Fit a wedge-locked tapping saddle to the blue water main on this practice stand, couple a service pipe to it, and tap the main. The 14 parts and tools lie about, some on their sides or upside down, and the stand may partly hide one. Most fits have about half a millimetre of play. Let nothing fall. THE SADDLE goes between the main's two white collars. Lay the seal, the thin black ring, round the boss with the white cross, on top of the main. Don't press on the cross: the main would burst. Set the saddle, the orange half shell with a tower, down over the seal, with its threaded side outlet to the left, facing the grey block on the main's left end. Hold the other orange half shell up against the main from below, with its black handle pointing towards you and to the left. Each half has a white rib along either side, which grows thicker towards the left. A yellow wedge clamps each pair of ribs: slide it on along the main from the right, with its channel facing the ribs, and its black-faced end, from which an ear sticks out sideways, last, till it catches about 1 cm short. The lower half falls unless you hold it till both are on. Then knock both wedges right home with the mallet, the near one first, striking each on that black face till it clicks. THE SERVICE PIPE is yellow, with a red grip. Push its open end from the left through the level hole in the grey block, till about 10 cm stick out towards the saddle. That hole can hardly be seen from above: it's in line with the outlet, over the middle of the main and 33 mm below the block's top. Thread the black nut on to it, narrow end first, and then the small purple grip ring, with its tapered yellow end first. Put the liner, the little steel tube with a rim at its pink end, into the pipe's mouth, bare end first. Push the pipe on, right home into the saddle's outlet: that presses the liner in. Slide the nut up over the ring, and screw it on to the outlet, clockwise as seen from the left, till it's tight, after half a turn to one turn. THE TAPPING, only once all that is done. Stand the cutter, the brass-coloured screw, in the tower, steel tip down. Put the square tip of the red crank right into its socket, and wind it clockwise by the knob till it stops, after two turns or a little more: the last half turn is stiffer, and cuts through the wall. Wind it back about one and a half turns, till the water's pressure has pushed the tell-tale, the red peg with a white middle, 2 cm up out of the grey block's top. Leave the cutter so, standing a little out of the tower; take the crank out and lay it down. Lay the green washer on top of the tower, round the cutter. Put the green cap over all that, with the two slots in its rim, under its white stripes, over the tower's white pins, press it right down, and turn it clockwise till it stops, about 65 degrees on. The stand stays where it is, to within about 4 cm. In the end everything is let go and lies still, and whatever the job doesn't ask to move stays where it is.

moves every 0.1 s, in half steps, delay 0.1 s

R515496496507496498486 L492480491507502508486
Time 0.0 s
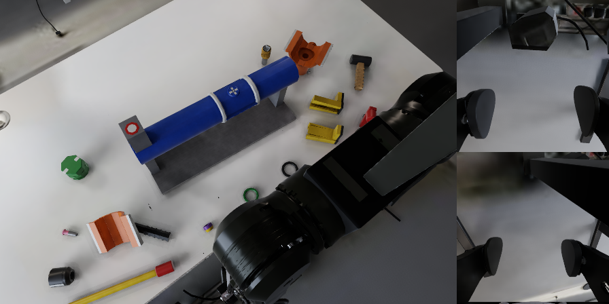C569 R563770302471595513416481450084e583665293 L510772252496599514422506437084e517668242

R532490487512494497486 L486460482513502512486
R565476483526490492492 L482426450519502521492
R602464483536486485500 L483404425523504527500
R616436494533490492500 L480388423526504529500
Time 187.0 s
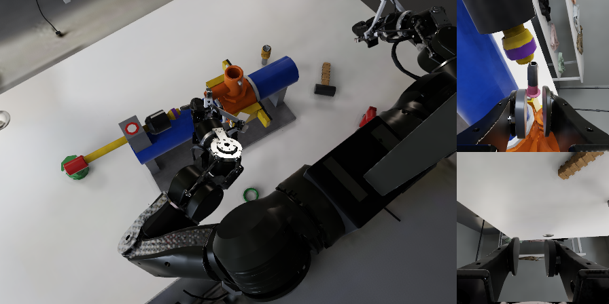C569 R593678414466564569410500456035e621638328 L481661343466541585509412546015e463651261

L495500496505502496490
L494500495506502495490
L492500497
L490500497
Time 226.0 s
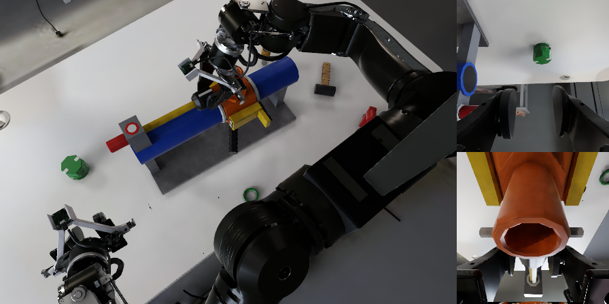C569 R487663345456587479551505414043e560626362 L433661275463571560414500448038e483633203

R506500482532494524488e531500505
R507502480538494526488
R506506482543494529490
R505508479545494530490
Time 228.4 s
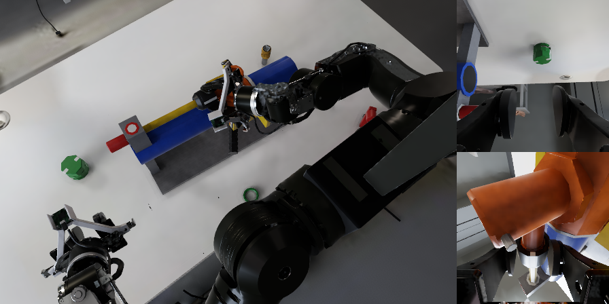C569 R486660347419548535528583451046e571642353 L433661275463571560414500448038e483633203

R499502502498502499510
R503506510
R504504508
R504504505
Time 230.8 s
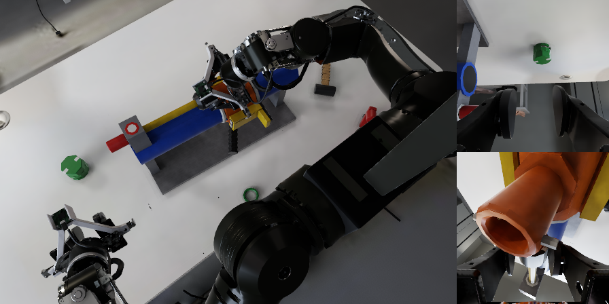C569 R487662347435575512544551426044e566630361 L433661275463571560414500448038e483633203

R505510484543496529490e524570461
R500502493543498529490e526574455
R497494500542502531490
R501500496523500517490
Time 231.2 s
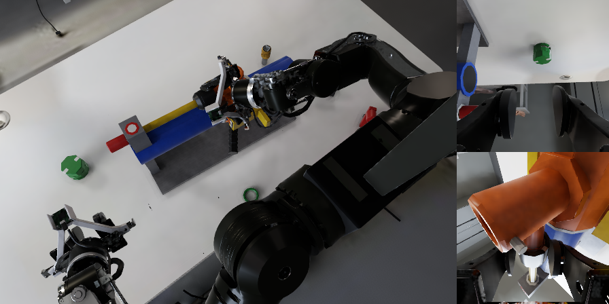C569 R487661347421552533530580448044e570638356 L433661275463571560414500448038e483633203

R500500500500500500490
R500500500500500500490
hold
hold
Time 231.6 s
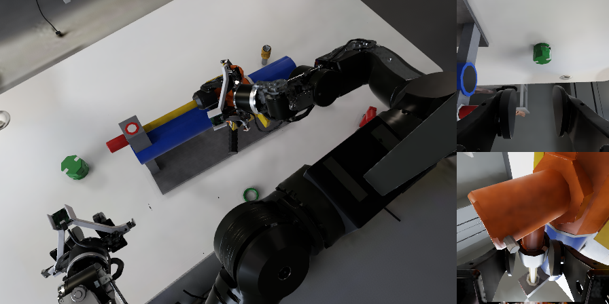C569 R487661348421550534529581450044e571640355 L433661275463571560414500448038e483633203

hold
hold
hold
hold
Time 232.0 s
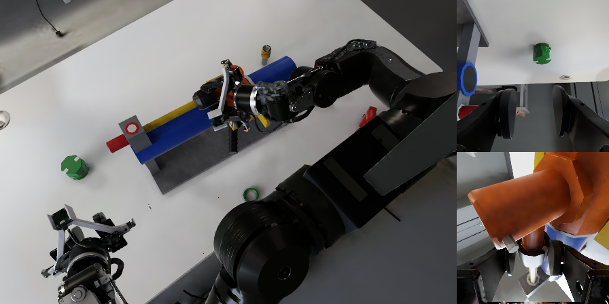C569 R487661348420550535529582450044e571641354 L433661275463571560414500448038e483633203

hold
R500498500500500500514
R500498500500500500512
R501500498500500500508
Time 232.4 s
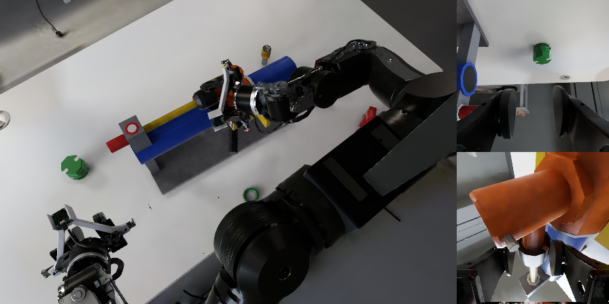C569 R486660347420549535528582451055e571641354 L433661275463571560414500448038e483633203

R501504498
R501504498
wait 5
R493494502492500497505
R488486509485502494505
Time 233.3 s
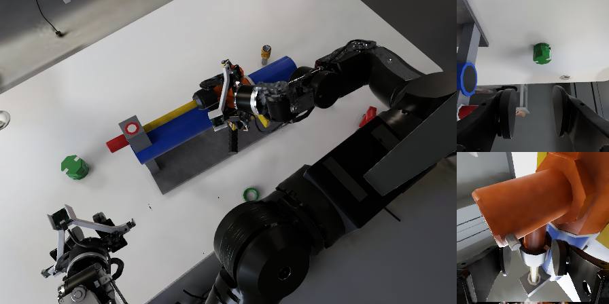C569 R487661346421551533530580448057e570640355 L433661275463571560414500448038e483633203

R488480516472504487500e481490506
R491484518461504479500e476480512
R494492508457502478500
R496494502461500479500
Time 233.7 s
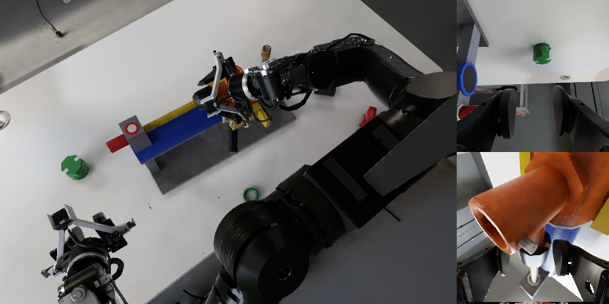C569 R486661347431570518541558429059e567638356 L433661275463571560414500448038e483633203

R498496499476498485500
R498496496489498494500
R499496494496498499471e499480512
R498496499499500502471e501478513
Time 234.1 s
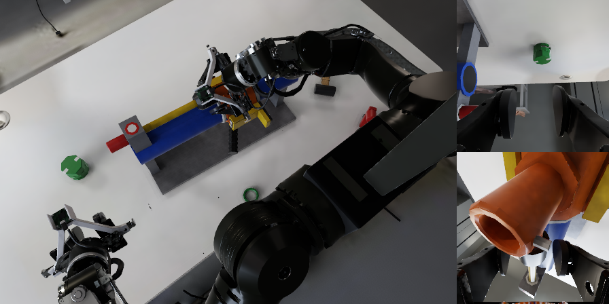C569 R486662345436576508545546424048e565635358 L433661275463571560414500448038e483633203

R498496503502500501483
R500498503500498500487
R502498501500498500487
R500498500500498500487
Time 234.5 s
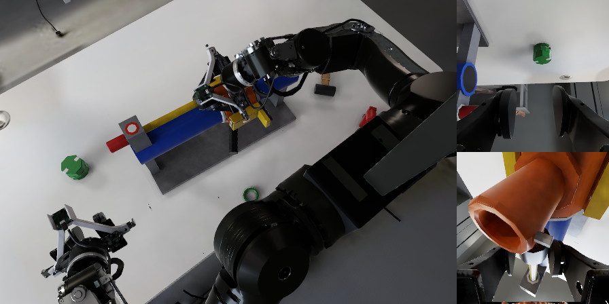C569 R486661346435576508545546423044e565633359 L433661275463571560414500448038e483633203

hold
R504502498504500501490
R506504495508498503490
R505504494512498507490
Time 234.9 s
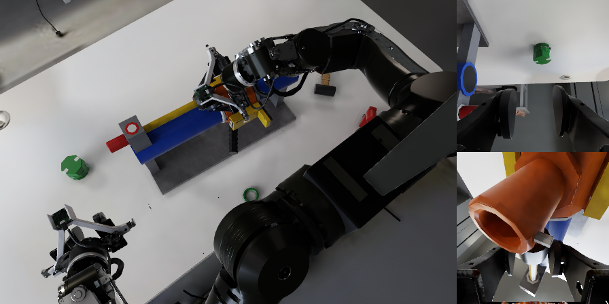C569 R486661346435575509544548424044e565633359 L433661275463571560414500448038e483633203

R500500500500500500490
R500500500500500500490
hold
hold
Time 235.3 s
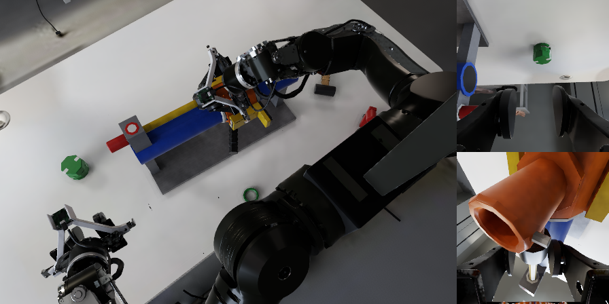C569 R486661346434574510544550426044e565633359 L433661275463571560414500448038e483633203

hold
hold
R501502496505500504490
R504504491511500506490
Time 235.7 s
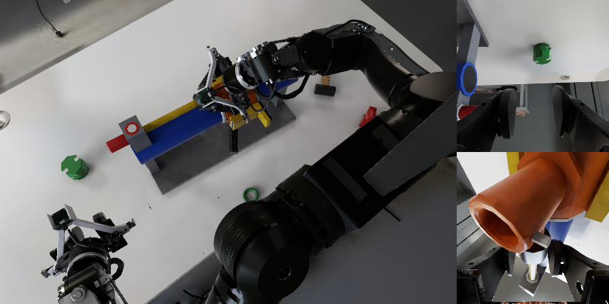C569 R486661346433573512544552426044e566634359 L433661275463571560414500448038e483633203

R501502496517500510490
R499500502519502511490
R499500502511500508490
hold
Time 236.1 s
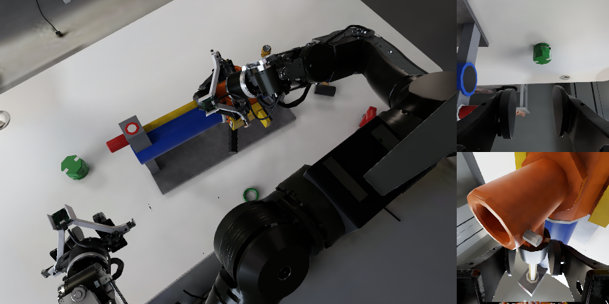C569 R486661346429568519540562432044e566635358 L433661275463571560414500448038e483633203

hold
hold
hold
R500502500500502500514
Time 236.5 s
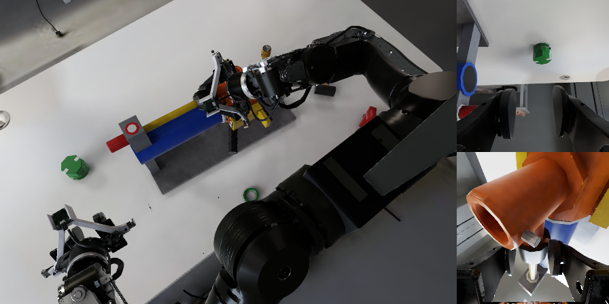C569 R486661346428567520540562433044e567636358 L433661275463571560414500448038e483633203

R500502500500502500512
R500502497498500499508
hold
hold
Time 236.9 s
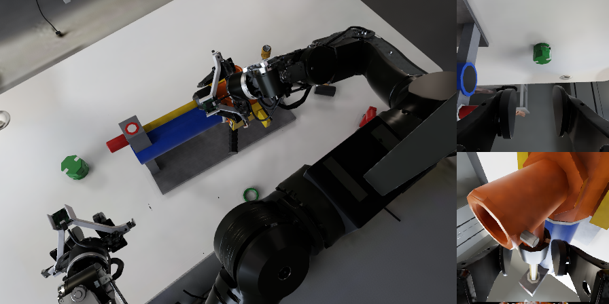C569 R486661346428566521539563433055e567636358 L433661275463571560414500448038e483633203

hold
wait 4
R514478501503500502500
R530458500504500505500
R552432506498504506494
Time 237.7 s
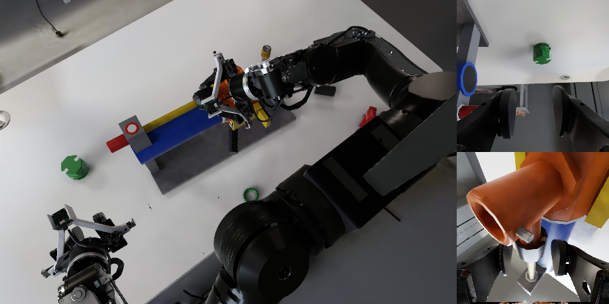C569 R489659344428567520540563433055e569634359 L433661275463571560414500448038e483633203

R568414525494512505494
R581418552485522507500
R589430571478530503500
R596468598472538501500e638428502
